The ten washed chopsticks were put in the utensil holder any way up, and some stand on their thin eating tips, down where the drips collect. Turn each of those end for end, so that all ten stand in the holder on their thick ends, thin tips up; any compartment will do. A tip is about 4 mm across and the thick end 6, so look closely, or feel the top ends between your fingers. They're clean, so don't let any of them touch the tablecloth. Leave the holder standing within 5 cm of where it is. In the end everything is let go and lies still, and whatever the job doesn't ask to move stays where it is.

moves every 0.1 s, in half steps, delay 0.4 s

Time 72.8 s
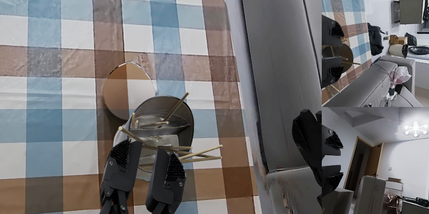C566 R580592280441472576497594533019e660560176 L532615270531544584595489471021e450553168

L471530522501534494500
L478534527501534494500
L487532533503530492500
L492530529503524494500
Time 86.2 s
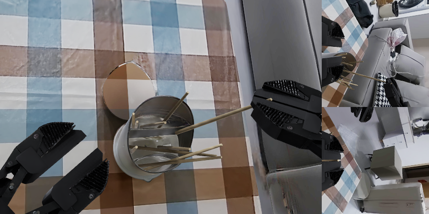C566 R563600286414531541547517586003e672547200 L513606269564539566571500430018e434531168

R492552497
R490550497
R486560500
R489550494
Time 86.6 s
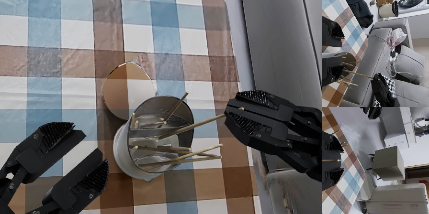C566 R559611285414531541547517586003e665555199 L513606269564539566571500430018e434531168

R498528498
R498516502
R496514499502500500520
R498510498502500500520
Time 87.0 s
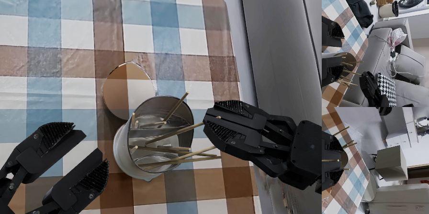C566 R557622285414531541547518586003e659560199 L513606269564539566571500430018e434531168

R515490492500500500516
R530472484498500500507
R544456488
R546446490
